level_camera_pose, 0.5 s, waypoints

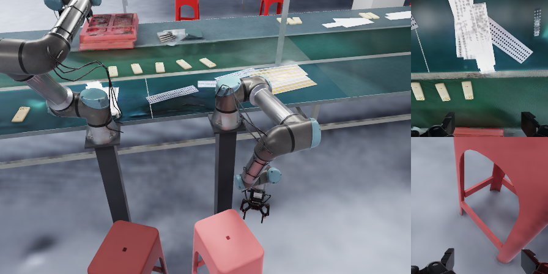R 246 1445 1154, -17 80 -57, -97 -3 23, 88. L -618 587 1677, -8 88 48, -99 0 -17, 87. Camera 1016, 0 61 79, 100 0 0
R562861538483580443403497523088 L345647669492588548401500483087

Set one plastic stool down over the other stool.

R539865536455559432417500555088
